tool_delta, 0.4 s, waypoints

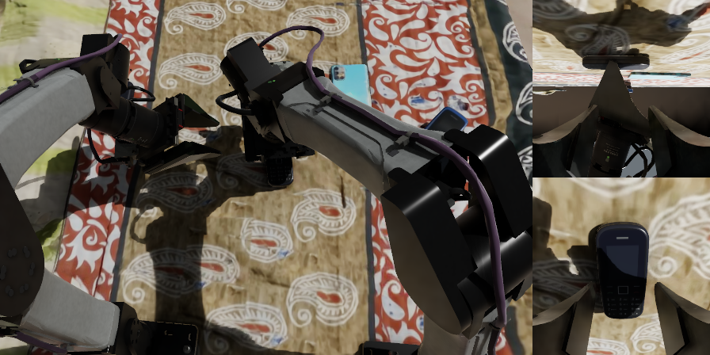R -1 618 278, 0 94 33, 100 -2 7, 60. L -115 561 280, 59 81 6, -10 0 100, 52. Camera 646, -4 94 35, 100 4 0

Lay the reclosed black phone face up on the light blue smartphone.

R497498511501499498501 L500500500500500500501
